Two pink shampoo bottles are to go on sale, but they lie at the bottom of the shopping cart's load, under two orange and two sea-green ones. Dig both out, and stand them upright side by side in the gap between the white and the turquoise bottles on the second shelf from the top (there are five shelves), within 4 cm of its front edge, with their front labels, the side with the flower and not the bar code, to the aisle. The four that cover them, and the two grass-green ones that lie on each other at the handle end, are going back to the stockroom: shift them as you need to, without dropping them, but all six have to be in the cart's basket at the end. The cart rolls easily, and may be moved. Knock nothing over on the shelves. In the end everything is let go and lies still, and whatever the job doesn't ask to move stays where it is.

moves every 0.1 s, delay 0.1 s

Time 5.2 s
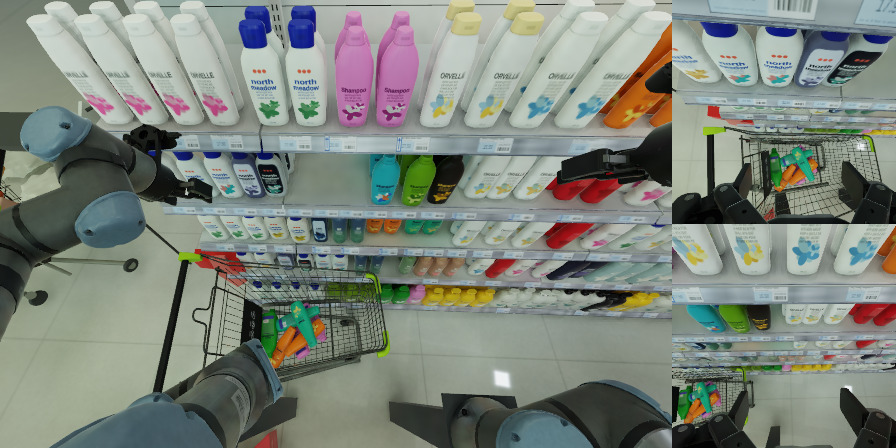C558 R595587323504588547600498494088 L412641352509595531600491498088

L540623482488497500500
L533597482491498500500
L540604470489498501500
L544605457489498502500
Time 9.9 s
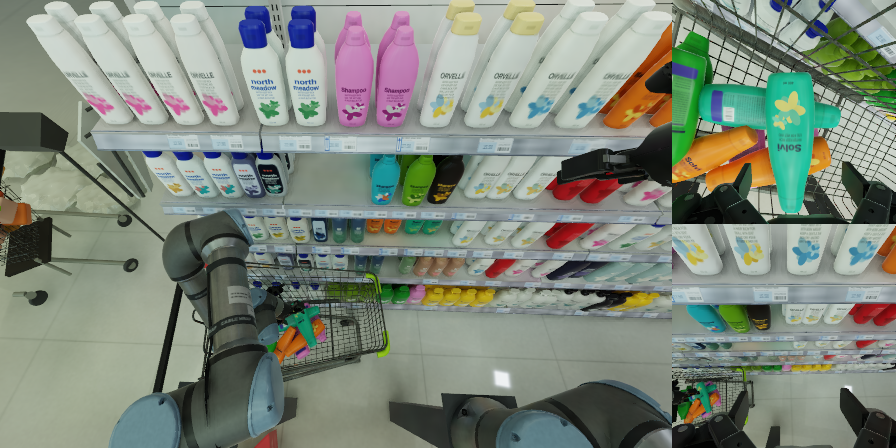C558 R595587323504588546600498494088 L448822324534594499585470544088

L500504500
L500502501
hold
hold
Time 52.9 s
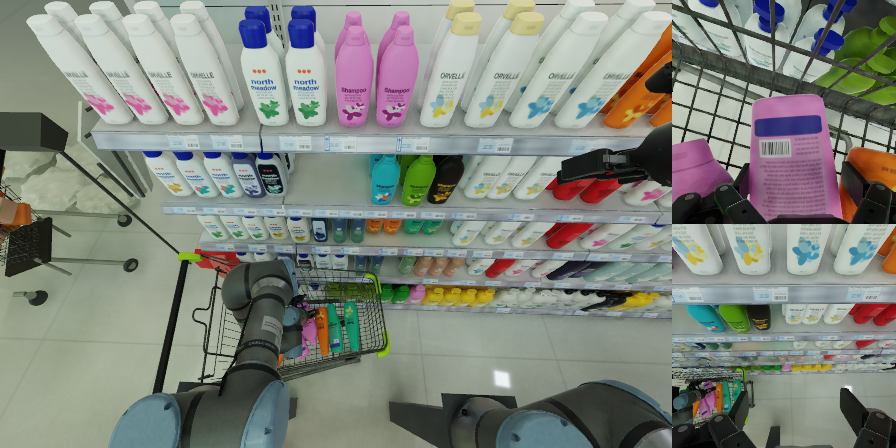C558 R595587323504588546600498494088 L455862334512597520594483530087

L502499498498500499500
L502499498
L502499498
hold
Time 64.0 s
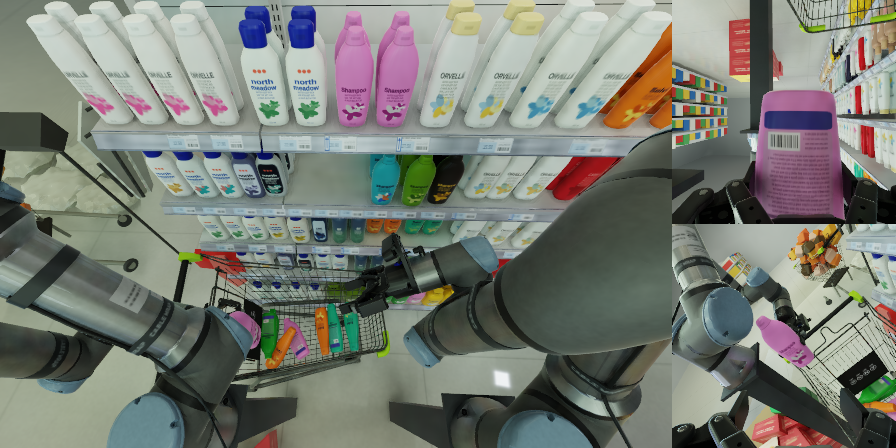C558 R496658297410540485515563576088 L439693285597516482518500598076

hold
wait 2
R498502500501500500500
R492507503504500499500
R481513506508499499500
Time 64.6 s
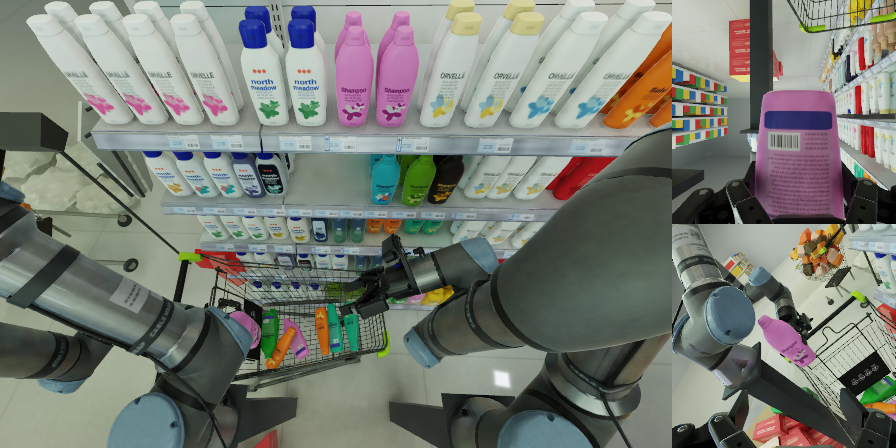C558 R496658296410540484514563576088 L439693285597516482518500598076

R469521511514499499500
R455528514519499499500
R442533515524499501500
R432537514528499503500
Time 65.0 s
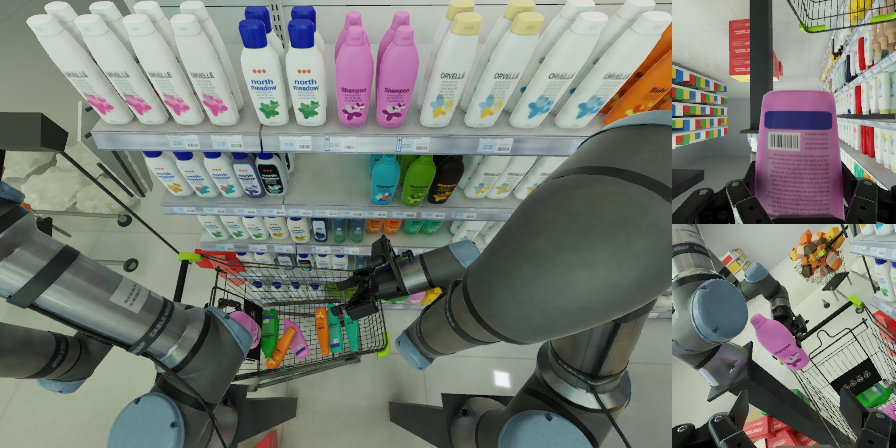C558 R490663298410542487514555582088 L439693285597516482518500598076

R423538510531500505500
R419537504532501508500
R418534496532502511500
R421530487530504514500
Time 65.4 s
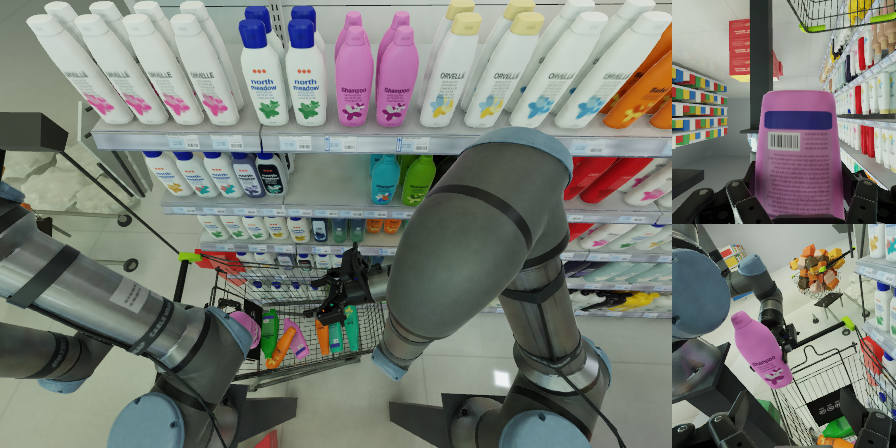C558 R472672301409541497512534593088 L439693285597516482518500598076

R427526478528505517500
R437522470525505519500
R449518465521506521500
R462515463517506521500
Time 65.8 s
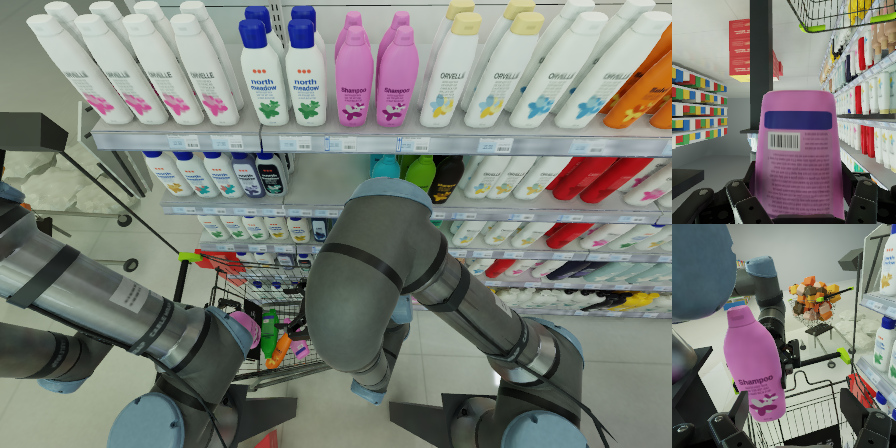C558 R454679297405529509513512598088 L439693285597516482518500598076

R474513464513505520500
R485511467510505518500
R492508473507504515500
R497506480504503511500
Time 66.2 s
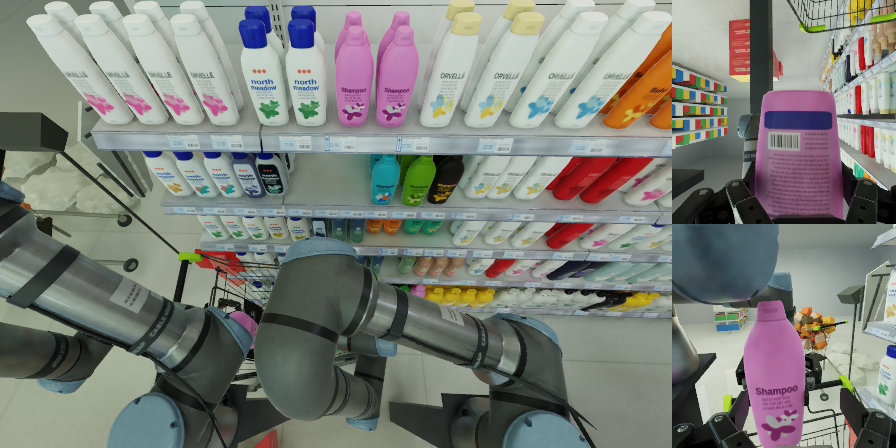C558 R446683288402512515516502599088 L439693285597516482518500598076

R499504487503502507500
R500502493501501504500
R500501497
hold
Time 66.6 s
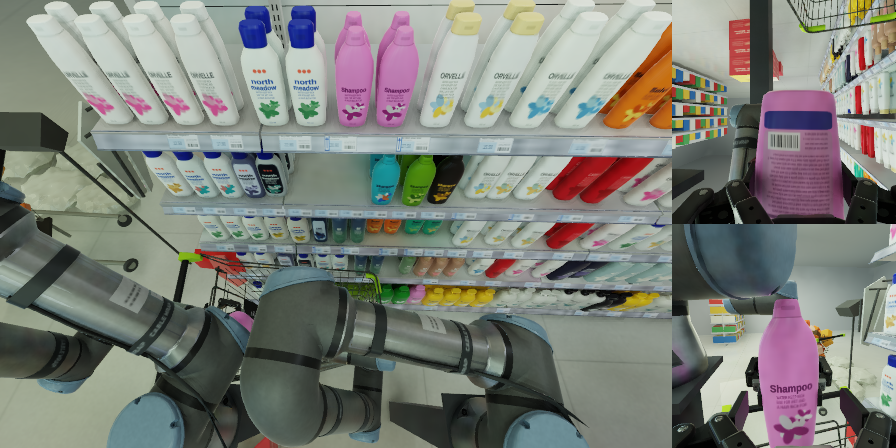C558 R446684284402504517517500598088 L439693285597516482518500598076

hold
hold
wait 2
R483500502
R452498506
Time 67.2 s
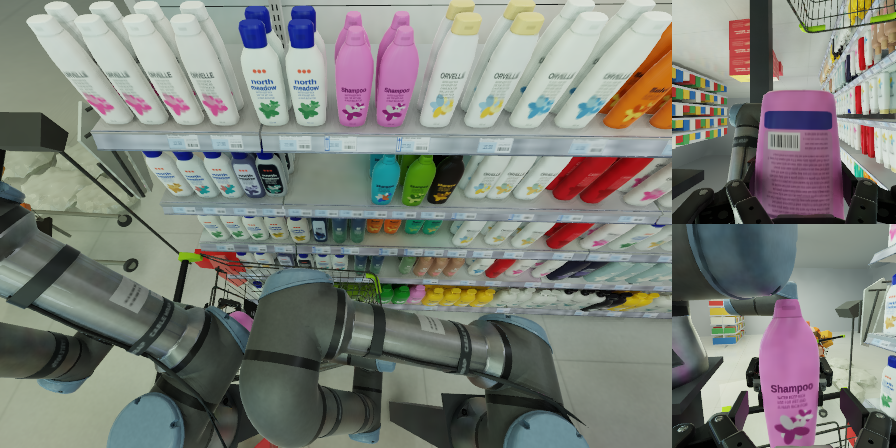C558 R446684284402503518518500598088 L439693285597516482518500598076

R435496508
R442495507
R458495505
R476496503
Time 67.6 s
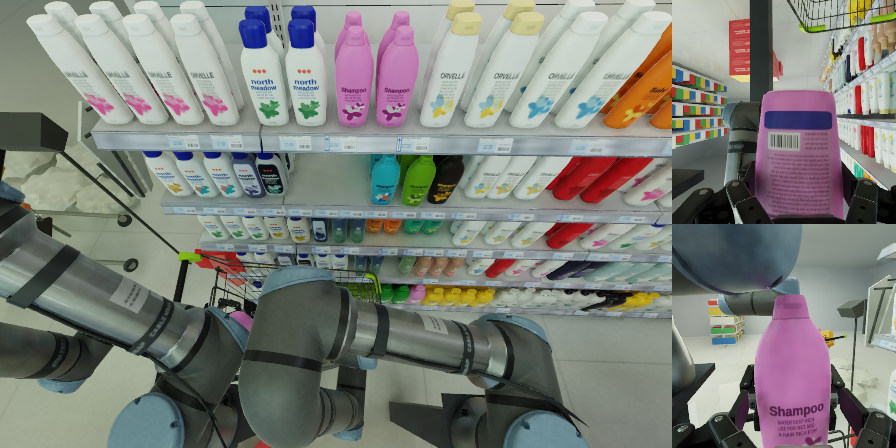C558 R434684286402503518518500598088 L439693285597516482518500598076

R488497502
R494497501
R498498501
hold
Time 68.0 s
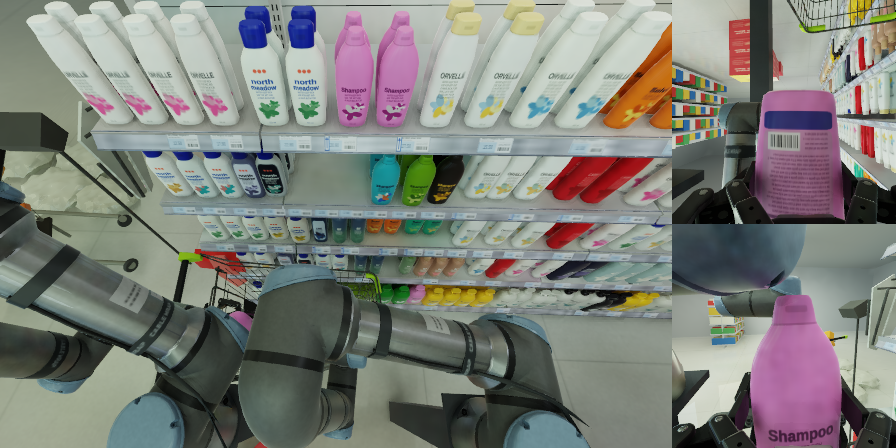C558 R430683286402503518518500598088 L439693285597516482518500598076

hold
R502500500
R502500500
R502500499
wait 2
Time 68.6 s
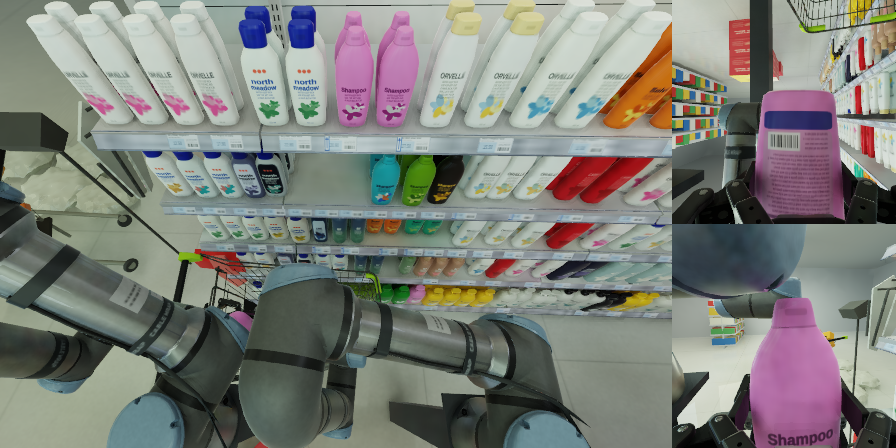C558 R430683286402503518518500598088 L439693285597516482518500598076

hold
hold
hold
R499501500500500500460
R500501500500500500460
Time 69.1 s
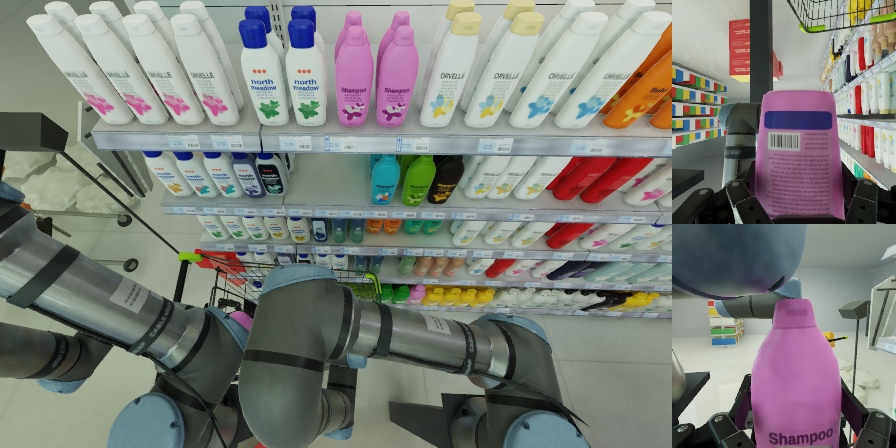C558 R430682286402503518518500598088 L439693285597516482518500598076

R500501501500500500460
hold
R499500500500500500460
R499500500500500500460
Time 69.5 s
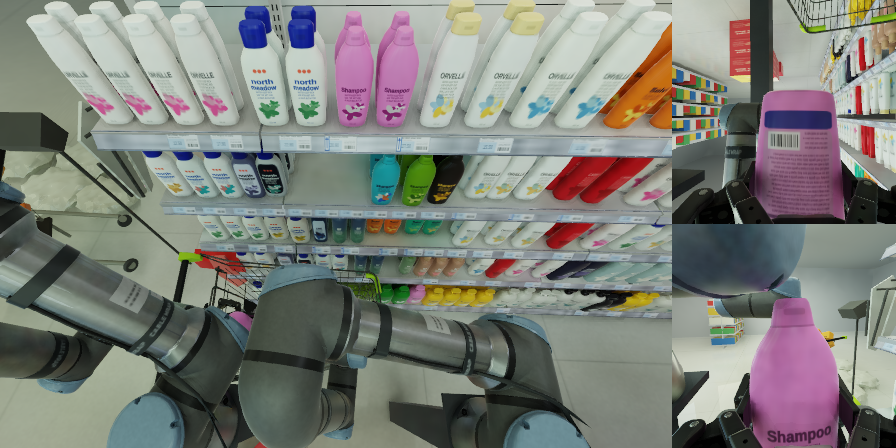C558 R430683286402503518518500598078 L439693285597516482518500598076

R499500500500500500460
R499500500500500500460
L501500501500500500514
L501500501500500500512
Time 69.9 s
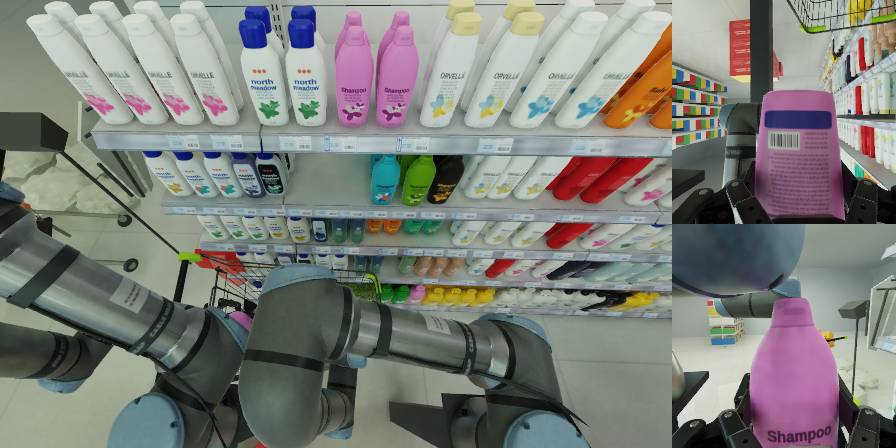C558 R430683287402503518518500598078 L439693285597516482518500598076

L501500501500500500512
L501499501500500500512
L501499500500500500512
hold
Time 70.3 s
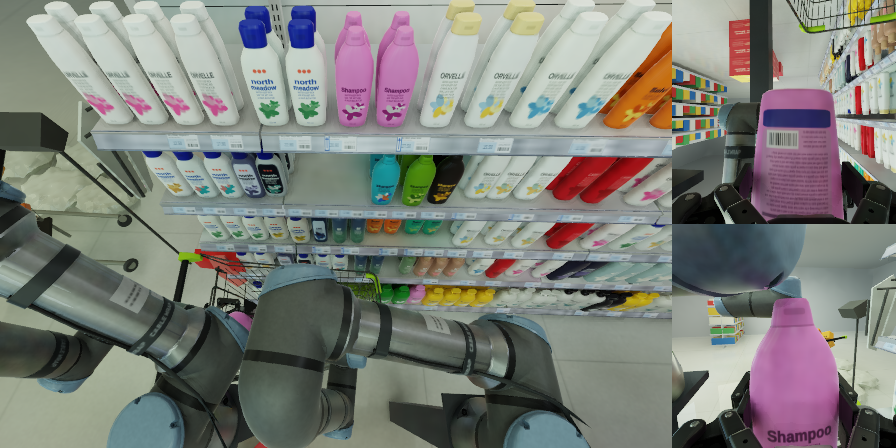C558 R430683286402503518518500598078 L439693286597516482518500598087

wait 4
L480499505
L442493511
L422489514
L431489512
L450491508
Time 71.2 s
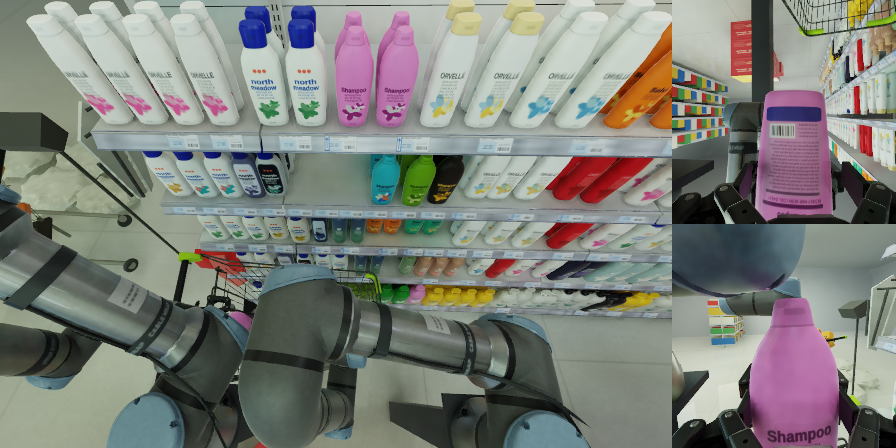C558 R430683286402503518518500598078 L430692287597516482518500598087

L471494505
L485497502
L492499501
L496500501
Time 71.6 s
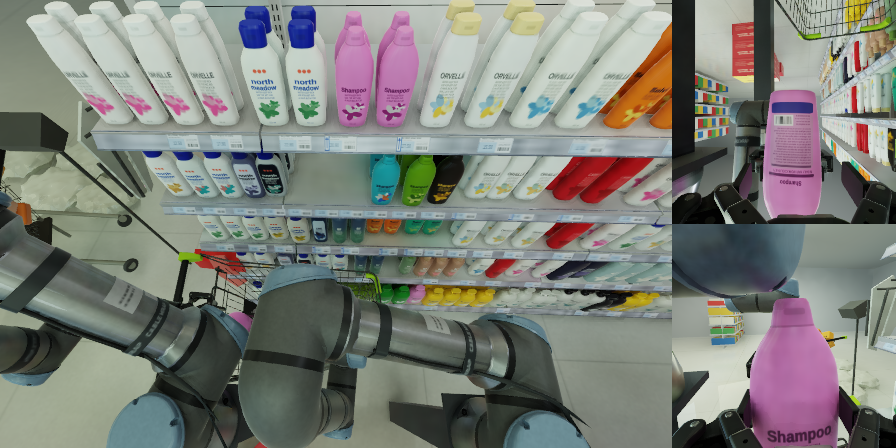C558 R430683286402503518518500598078 L420690289597516482518500598087

hold
hold
L503501500
L503500500
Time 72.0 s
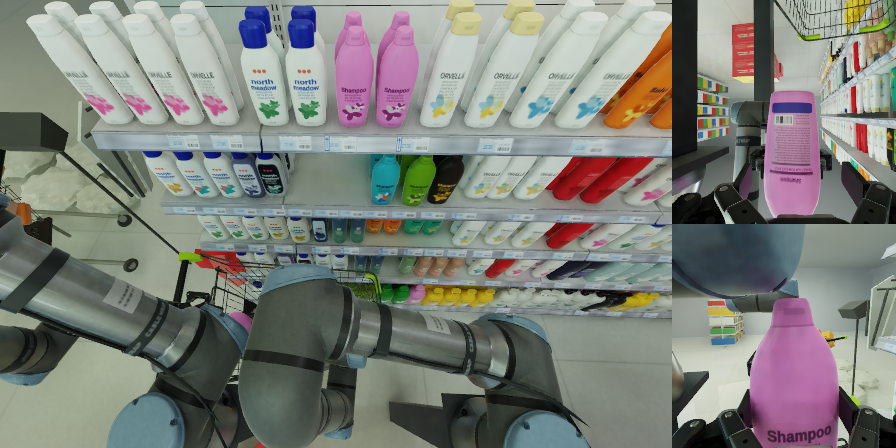C558 R430683286402503518518500598078 L419690289597516482518500598087

L503500500
L503500500
hold
hold
hold
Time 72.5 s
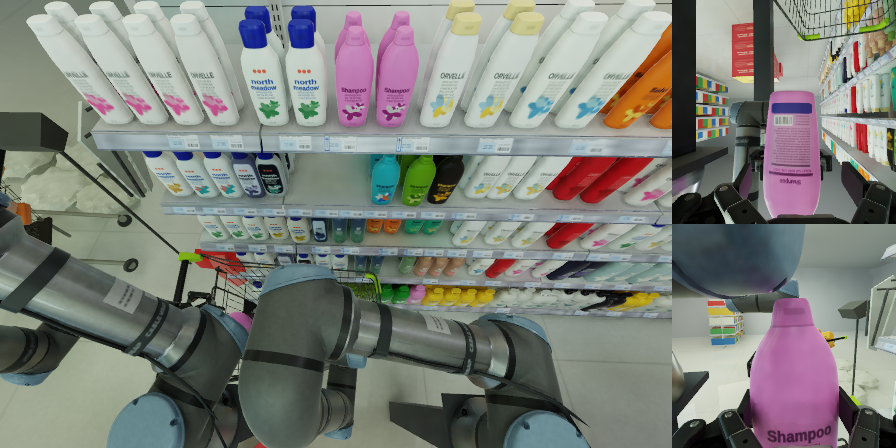C558 R430683286402503518518500598078 L420690289597516482518500598087

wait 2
R501499504500501500490
R501498516499506500490
R504495536498512499490
R508491559497520498490
R515487582496528497490
R525483602496536496490
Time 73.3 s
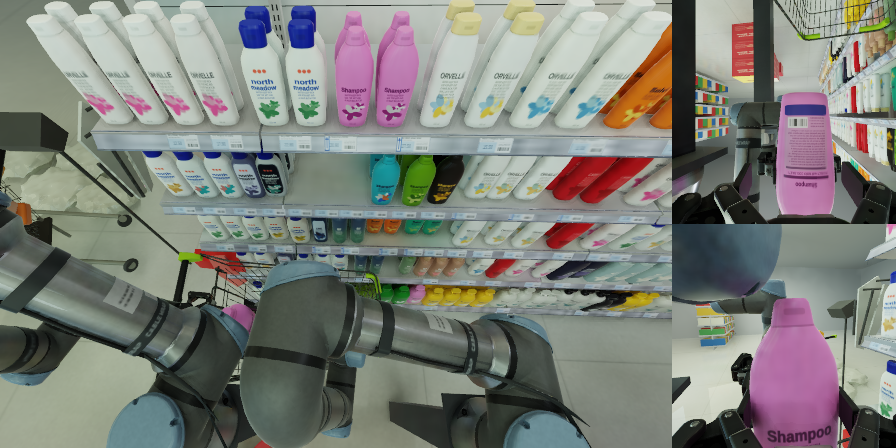C558 R430682294404504526526501597078 L420690289597516482518500598087

R539479617495543496490
R555474627495548496490
R548479600497538497490
R561475600497541497490
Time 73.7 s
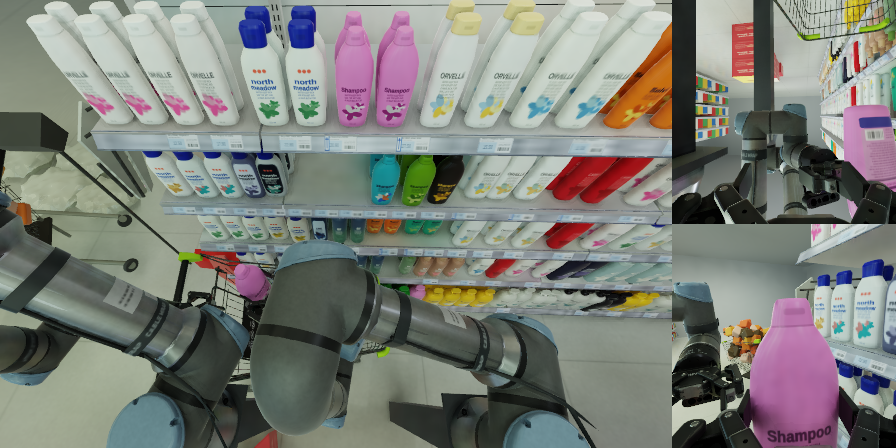C558 R438677320417508556556504583078 L420690289597516482518500598087

R574472598498543497490
R591466600498548497490
R577472578499539498490
R587468573500540498490
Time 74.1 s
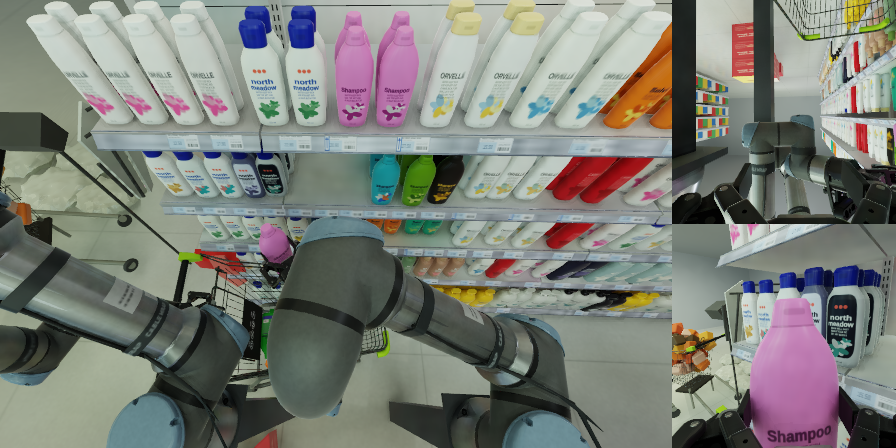C558 R454670344442512580581503558078 L420690289597516482518500598087

R593466564501540498490
R600462559502542498490
R603460551503541498490
R596462540503538498490
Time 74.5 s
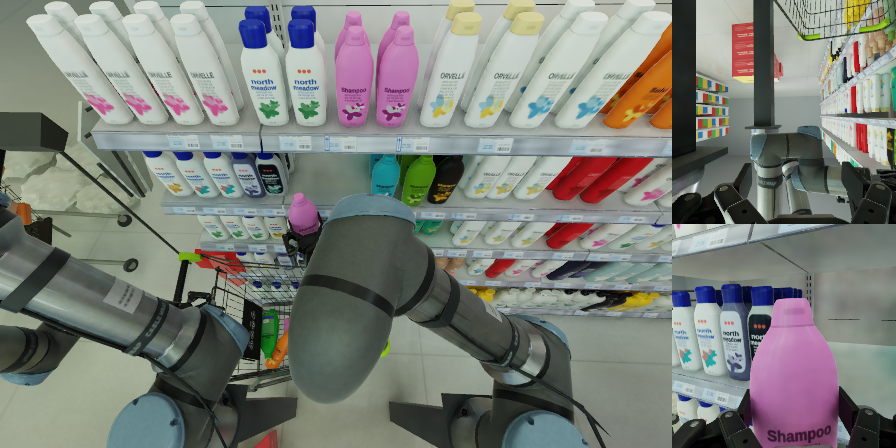C558 R475662360472512595596502528078 L420690289597516482518500598087

R582466529503531498490
R562474519502523499490
R541483511501515499490
R524490506501509500490
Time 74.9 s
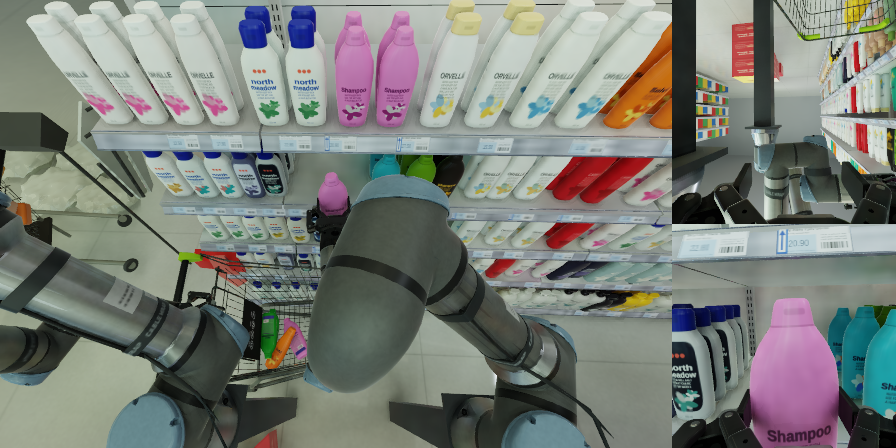C558 R495654368498510600600500502078 L420690289597516482518500598087

R513495503500505500490
R507498502
R504499501
R503500500
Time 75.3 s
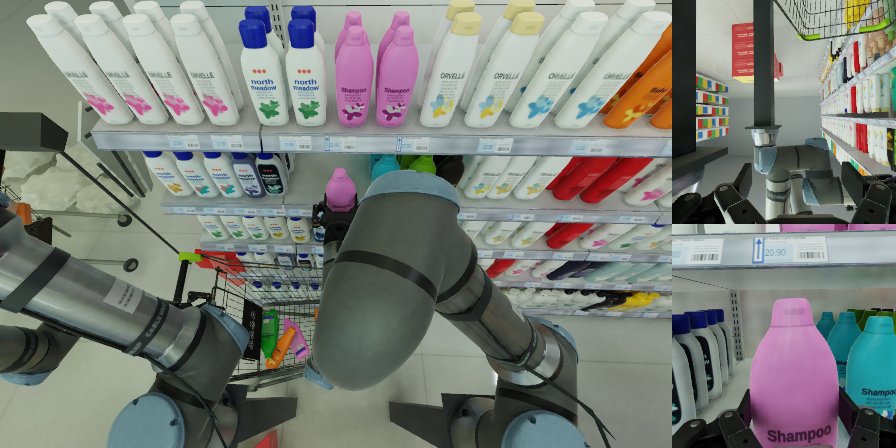C558 R499652369504509599600500496078 L420690289597516482518500598087

hold
hold
hold
hold
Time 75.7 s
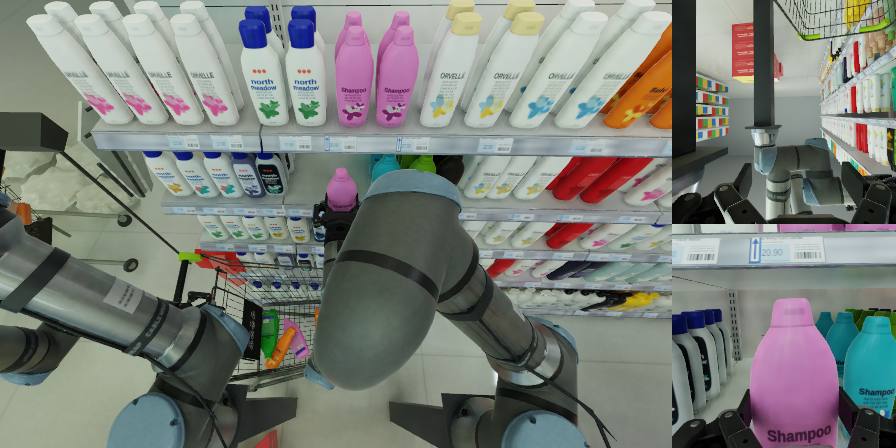C558 R500652369505510599600500495078 L420690289597516482518500598087

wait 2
R497505515501500500490
R497514548504500501490
R502521580509500501490
R507523588510500501490
R509517572509500501490
R508511548507500500490
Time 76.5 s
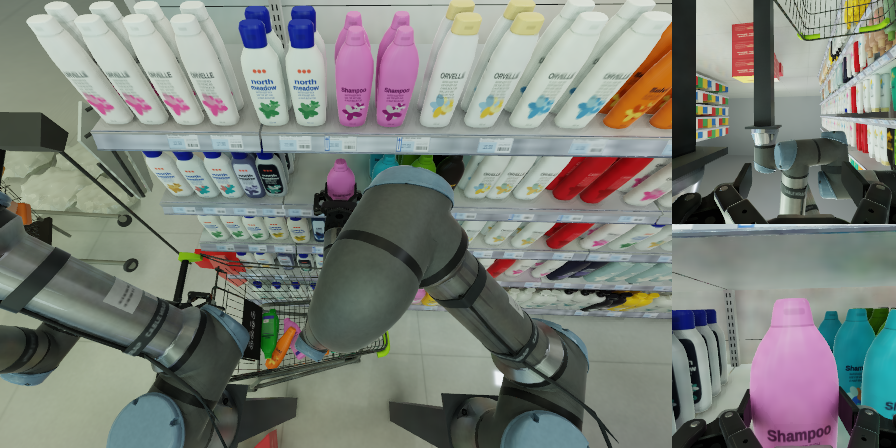C558 R500656384505505600600501495078 L420690289597516482518500598087

R506506527504500500490
R503504513
R501502506
R500502503
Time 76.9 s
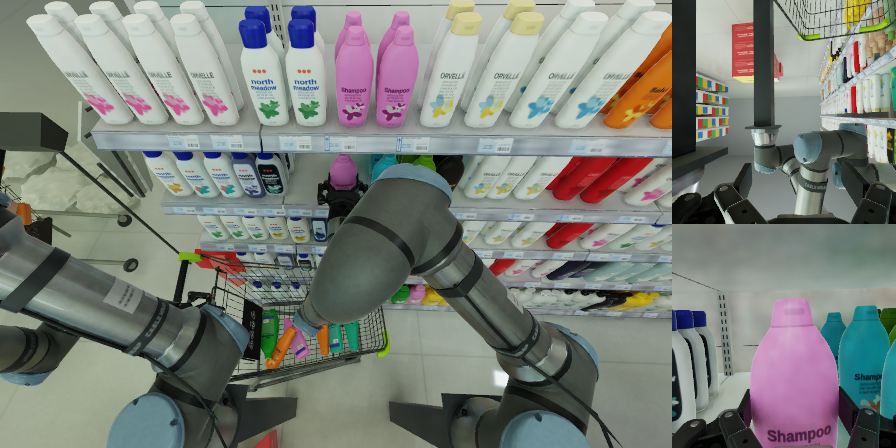C558 R501658393505500600600502495078 L420690289597516482518500598087

hold
hold
hold
hold
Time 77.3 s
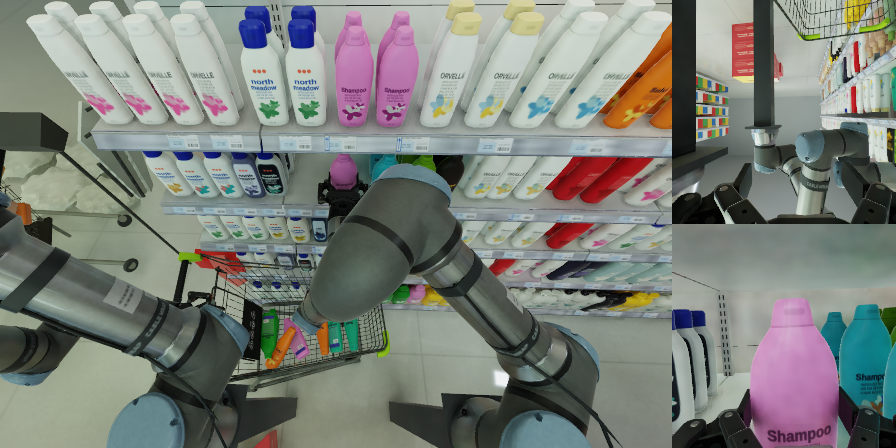C558 R502658394505500600600502495078 L420690289597516482518500598087

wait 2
R500500499500500500514
R500499499500500500510
R500499499500500500510
R500499500500500500510
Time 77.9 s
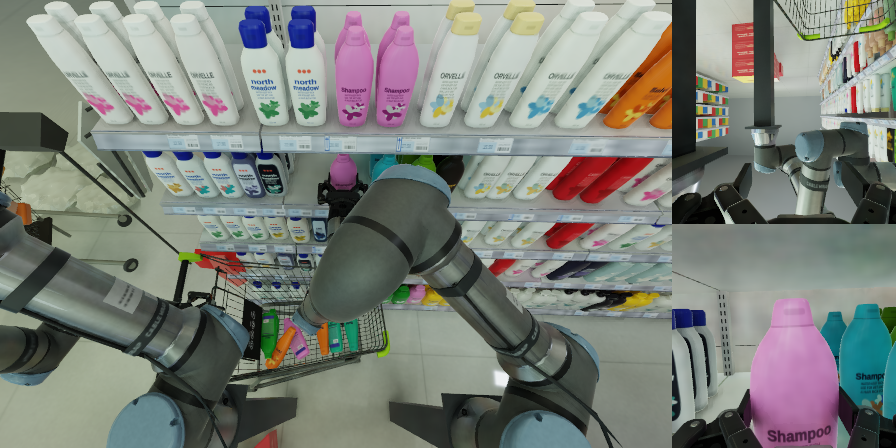C558 R501659393505500600600502495078 L420690289597516482518500598087

R500499500500500500510
hold
hold
hold
